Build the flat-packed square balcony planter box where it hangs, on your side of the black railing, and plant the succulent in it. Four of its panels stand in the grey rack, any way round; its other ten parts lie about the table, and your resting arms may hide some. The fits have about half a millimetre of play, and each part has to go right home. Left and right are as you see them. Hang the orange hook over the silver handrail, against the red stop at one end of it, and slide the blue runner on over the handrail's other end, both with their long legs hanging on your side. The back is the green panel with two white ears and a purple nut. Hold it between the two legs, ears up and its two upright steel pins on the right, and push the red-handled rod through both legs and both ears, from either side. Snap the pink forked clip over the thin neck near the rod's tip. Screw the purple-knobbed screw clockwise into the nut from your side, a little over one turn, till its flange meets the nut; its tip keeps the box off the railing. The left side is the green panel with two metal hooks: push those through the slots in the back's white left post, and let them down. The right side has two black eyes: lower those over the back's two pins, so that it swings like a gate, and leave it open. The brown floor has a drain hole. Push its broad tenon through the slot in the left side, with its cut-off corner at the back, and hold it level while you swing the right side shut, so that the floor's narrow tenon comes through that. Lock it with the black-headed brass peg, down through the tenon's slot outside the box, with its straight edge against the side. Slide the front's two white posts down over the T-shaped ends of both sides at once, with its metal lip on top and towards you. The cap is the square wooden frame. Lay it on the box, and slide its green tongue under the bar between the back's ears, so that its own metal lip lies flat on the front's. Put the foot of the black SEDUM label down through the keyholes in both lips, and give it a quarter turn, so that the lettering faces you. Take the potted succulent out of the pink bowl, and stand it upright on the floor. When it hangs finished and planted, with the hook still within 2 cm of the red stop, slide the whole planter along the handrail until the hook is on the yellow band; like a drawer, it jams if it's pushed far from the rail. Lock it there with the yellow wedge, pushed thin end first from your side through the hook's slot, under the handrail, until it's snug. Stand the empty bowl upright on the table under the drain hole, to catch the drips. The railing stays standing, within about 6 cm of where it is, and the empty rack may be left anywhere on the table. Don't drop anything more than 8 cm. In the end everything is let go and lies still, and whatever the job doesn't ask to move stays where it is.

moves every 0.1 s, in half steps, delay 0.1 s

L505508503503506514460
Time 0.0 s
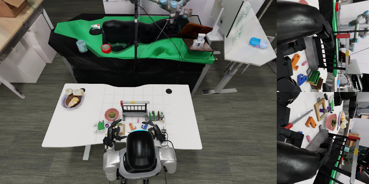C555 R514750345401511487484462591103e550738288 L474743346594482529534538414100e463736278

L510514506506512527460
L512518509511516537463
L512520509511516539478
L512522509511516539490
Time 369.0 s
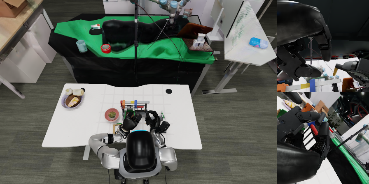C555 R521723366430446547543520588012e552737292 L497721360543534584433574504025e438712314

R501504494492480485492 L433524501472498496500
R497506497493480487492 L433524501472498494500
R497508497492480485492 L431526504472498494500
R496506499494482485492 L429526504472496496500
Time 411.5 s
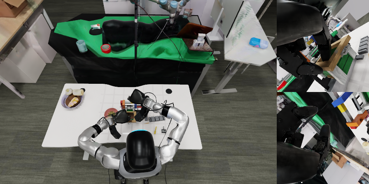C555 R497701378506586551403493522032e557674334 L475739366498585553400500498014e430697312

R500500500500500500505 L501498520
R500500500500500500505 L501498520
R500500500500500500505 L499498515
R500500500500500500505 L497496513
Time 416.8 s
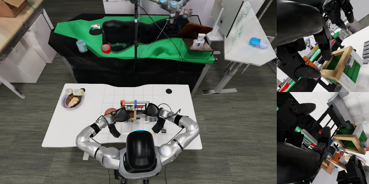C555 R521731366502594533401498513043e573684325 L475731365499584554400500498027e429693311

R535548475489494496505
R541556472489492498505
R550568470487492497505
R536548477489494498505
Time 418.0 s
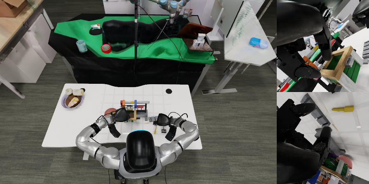C555 R542756357502598519400502503044e574693323 L475731365499584554400500498028e429693311

R530536477489496496505
R526532478489498498505
R524530478489498498505
R522526479491498498505
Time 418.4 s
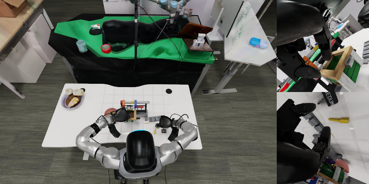C555 R546761355502599515400502501044e573697324 L475731365499584554400500498028e429693311

R518522481493498497505
R516522480491498498505
R516522480491498498505
R518522479491498498505
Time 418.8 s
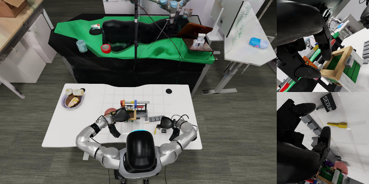C555 R548763354502599514400502500044e573698325 L475731365499584554400500498028e429693311

R516518482493498497505
R512514483493498497505
R509510484493500497505
R509510484493500497505
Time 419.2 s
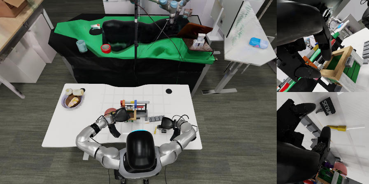C555 R549765354502599513400502500044e572700325 L475731365499584554400500498028e429693311

R507510484493500497505
R508510482493498497505
R505508487495500497505
R503504493498500499505
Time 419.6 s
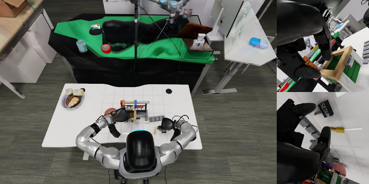C555 R550766352502599512400503499044e572700325 L475731365499584554400500498028e429693311

R501502496498500499505
R504502499500500498505
R502500500500500500505
R500500500500500500505
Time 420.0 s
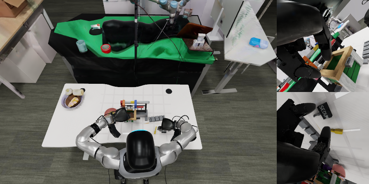C555 R550766352503599511400504499044e572700325 L475731365499584554400500498028e429693311

R498500499500500500505
R500514500500500500505
R500526502500500500505
R503524503502502500505
R504518507504502499505
R503518505502502500505
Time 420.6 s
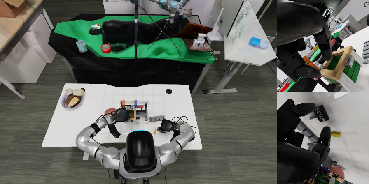C555 R550770351503599510400503500044e571703325 L475731365499584554400500498028e429693311

R501518506502500500505
R503512505502500500505
R501510506502500500505
R503514503500500500505
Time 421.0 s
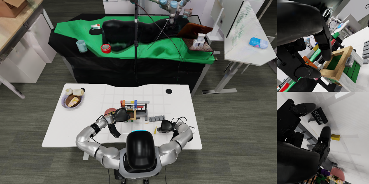C555 R550773351503599511400503500044e569706326 L475731365499584554400500498028e429693311

R501516504500500500505
R502512501500500500505
R504504501501500498505
R504504499501500498505
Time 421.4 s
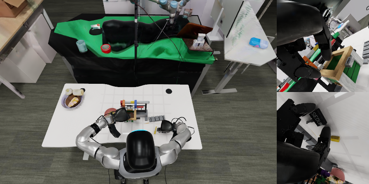C555 R549774352501599510400501500044e568708326 L475731365499584554400500498028e429693311

R502504500499500496505
R504504499500500498505
R504504499500500498505
R502504500500500498505
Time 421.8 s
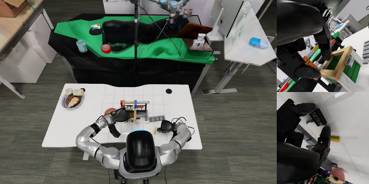C555 R549774352502599510400502500044e568708326 L475731365499584554400500498028e429693311

R504504499499500496505
R502504500499500496505
R502504500500500498505
R502504500500500498505
R502504500501500498505
R504504499501500498505
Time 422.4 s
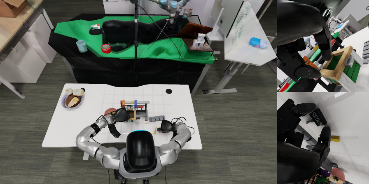C555 R549774352501600510400501500044e567708326 L475731365499584554400500498028e429693311

R502504500501500498505
R502504500500500498505
R504504499500500498460
R504504499500500498460
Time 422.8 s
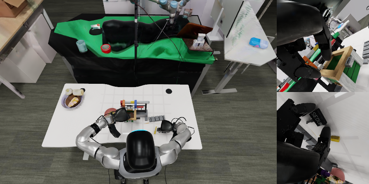C555 R549774352502599510400502500040e568708326 L475731365499584554400500498028e429693311

R500504498500500498466
R501504498500500498470
R500504498500500498470
R500502498500500498470
R500494498
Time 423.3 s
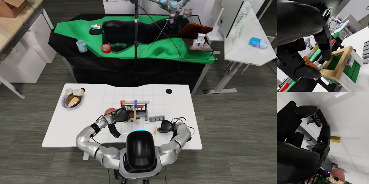C555 R550774352502599511400502500035e568708326 L475731365499584554400500498028e429693311

R500486498498500500490
R497470497
R496454499
R492442502501498506490
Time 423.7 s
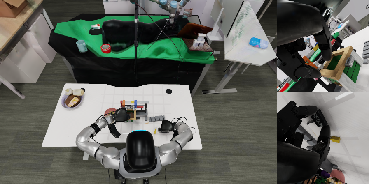C555 R551772351505599510400505501035e570705325 L475731365499584554400500498028e429693311

R486438501502498508490
R488458501499498506490
R488478501
R491490504
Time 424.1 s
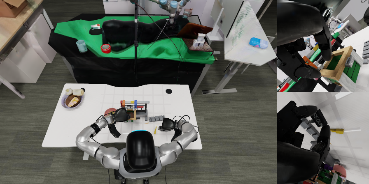C555 R551764351504599509400504500035e573699324 L475731365499584554400500498028e429693311

R491490506
R491490506
R491492506
R495494505
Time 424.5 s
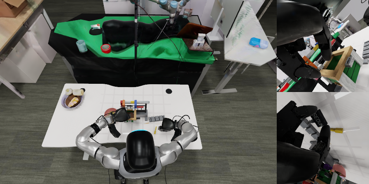C555 R550764351504599509400504500035e573698324 L475731365499584554400500498028e429693311

R497494505
R499496502
hold
hold
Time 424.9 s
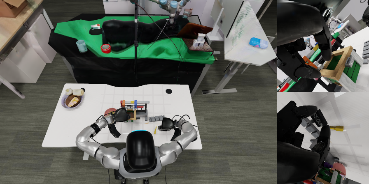C555 R550763352502599510400502500035e573698324 L475731365499584554400500498028e429693311

hold
hold
R476470502492508508490 L505476519506492488491
R451442503481516515490 L507452537513484478491
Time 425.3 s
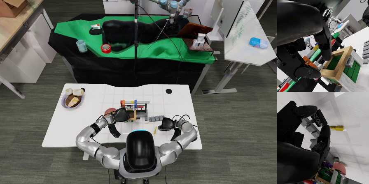C555 R550763352502600510400502500035e573698324 L475731366499584554400500497028e429693311

R429422502472522523490 L510434551519478469495
R422422500469522526490 L511426555521476468500
R422424500469524526490 L509426555521476466500
R420424502469524526490 L506426554521476466500
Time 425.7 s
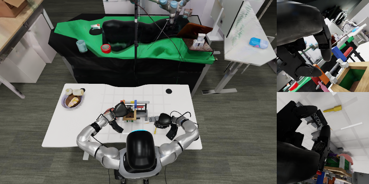C555 R540750353493600496401493513035e574692323 L477721373505578563402518486024e430694312

R420428502469524526490 L498426552519474467500
R421432504471524525490 L491426549519474467500
R423436505471526525490 L488426546517472467500
R426438507471526525490 L486424544518472469500
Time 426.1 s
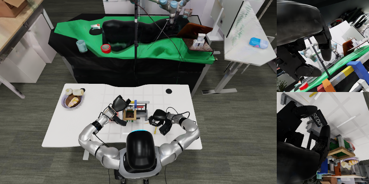C555 R526737354476595479406483531035e574689324 L476709382510569572412540473024e431696315

R426444507471526525490 L481428541515472468500
R424446507471524525490 L477426540515472468500
R421452506471524525490 L476430536515472468500
R424454507470524523490 L473428533513470468500
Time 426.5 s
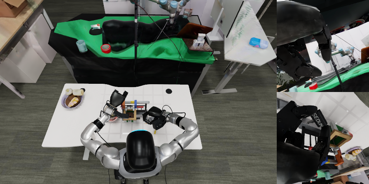C555 R515730356462587470414479546035e572688325 L473700388509562578425556464024e433697317

R426460507470524523490 L470434530511470469500
R426462507470524523490 L467434526511470469500e516510517
R426466507471524525490 L464440523509470469500e518510516
R426468509473524525490 L462440521509468469500
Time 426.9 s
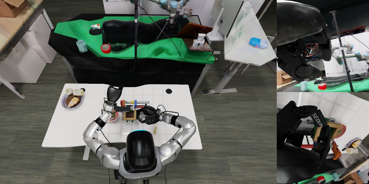C555 R503725357447575462425478562035e569688329 L469691393507557582445571455024e436698319

R426472509473524525490 L461448517505468470500
R428476508472524523490 L464450514505470468500
R430482508472524523490 L465454508503470469500
R430486508473524525490 L466460506499470467500
